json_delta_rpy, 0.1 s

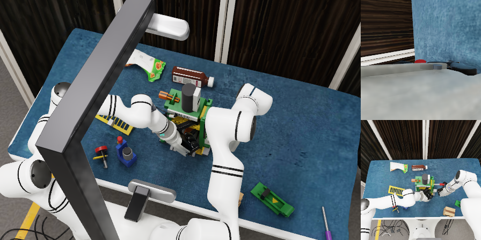R 467 -167 157, 87 -2 -50, -50 1 -87, 17, tips -14 81 137, -25 116 136, -27 81 80, -45 84 77, -63 89 72. L 446 -56 135, 89 -44 -13, -15 -1 -99, 18, tips 11 84 137, 24 119 137, 30 85 81, 49 88 78, 67 93 74. Camera -295 -242 1502, 47 16 -87, 31 -95 0

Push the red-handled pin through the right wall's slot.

{"right": {"position": {"x": -0.2, "y": 2.4, "z": -0.1}, "grip": 0.00}, "left": {"grip": 0.00}}
